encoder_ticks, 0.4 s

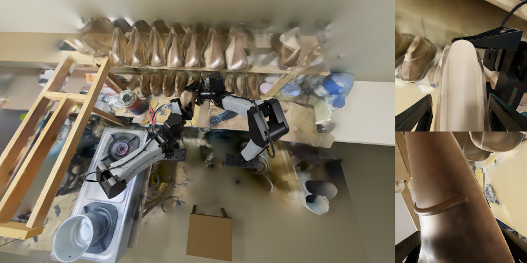R joints 32 103 61 16 -45 80, 338 125 172, 16 94 -31, -20 -27 -94, 80. L joints -39 34 14 7 -32 -29, 261 133 184, 97 -11 -19, -3 -93 37, 58. Camera -63 12 718, 30 7 -95, 10 -99 -4
2413,3216,2745,2226,1539,2962,80,1604,2438,2204,2132,1685,1717,58

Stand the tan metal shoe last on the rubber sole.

2414,3216,2746,2226,1539,2962,40,1604,2438,2204,2135,1691,1718,7
